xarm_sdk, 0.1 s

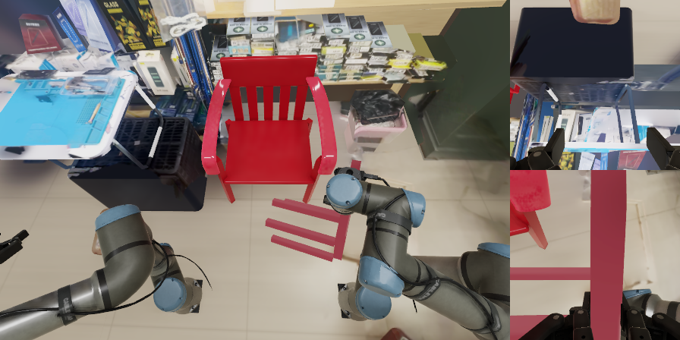R 279 -265 456, 22 -34 -91, -32 -91 26, 31. L 150 754 572, 84 0 -54, -1 100 -2, 88. Camera 0 -4 1226, 48 6 -88, 3 -100 -6
right.set_servo_cartesian([279.0, -264.8, 456.4, 164.2, -18.3, -14.5])
right.set_gripper_position(304)
left.set_servo_cartesian([149.6, 753.7, 571.8, -178.0, 57.0, -177.8])
left.set_gripper_position(850)

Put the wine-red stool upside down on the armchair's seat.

right.set_servo_cartesian([253.8, -231.9, 472.6, 176.9, -18.8, -26.5])
right.set_gripper_position(0)
